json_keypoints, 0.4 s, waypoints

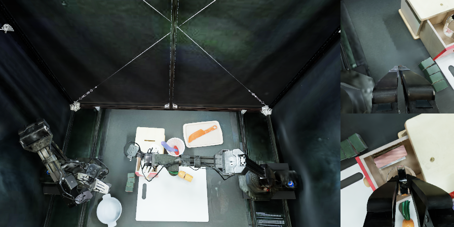R 66 112 131, 21 25 -95, 91 -40 10, 11. L 4 306 161, 70 -29 -66, -39 -92 0, 0. Camera -208 9 1232, 44 -1 -90, 2 -100 1
{"right": {"points": [40.6, 82.0, 244.5, 51.5, 117.9, 129.4, 79.7, 105.5, 132.4]}, "left": {"points": [-80.0, 341.3, 239.9, -0.3, 297.2, 161.1, 7.5, 315.7, 161.2]}}

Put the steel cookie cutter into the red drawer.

{"right": {"points": [38.8, 76.0, 215.4, 54.5, 112.2, 101.6, 72.8, 104.2, 103.4]}, "left": {"points": [-79.7, 341.3, 239.7, 0.0, 297.4, 160.9, 7.7, 315.8, 161.0]}}
